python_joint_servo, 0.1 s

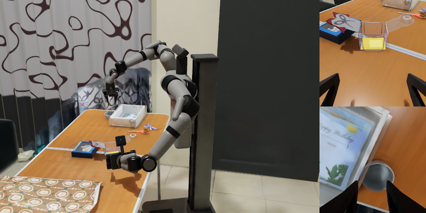R joints -63 89 -63 -123 2 19 -73, 402 -312 118, -3 4 -100, 100 7 -3, 38. L joints -27 87 -55 -85 67 -45 -81, 393 323 75, 15 -94 -31, -99 -16 0, 88. Torso joints 509. Base. Camera 439 1741 838, -15 -93 -34, -99 16 0
right.servo_j([-1.104, 1.551, -1.100, -2.139, 0.040, 0.324, -1.271])
right.gripper.move(0.038)
left.servo_j([-0.471, 1.520, -0.953, -1.479, 1.177, -0.778, -1.408])
left.gripper.move(0.088)
torso.move(0.509)
base.move(0.000, 0.000, 0.000)

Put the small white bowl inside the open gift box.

right.servo_j([-1.073, 1.557, -1.098, -2.088, -0.001, 0.291, -1.241])
right.gripper.move(0.032)
left.gripper.move(0.090)
